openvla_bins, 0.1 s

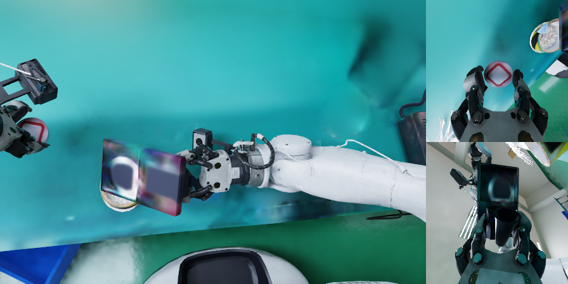R -81 62 722, -96 7 -28, -3 94 35, 56. L -336 -18 734, 15 5 99, 62 77 -13, 59. Camera 867, 11 -27 -95

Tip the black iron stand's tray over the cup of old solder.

132 120 126 136 136 120 33 128 128 128 128 128 128 103
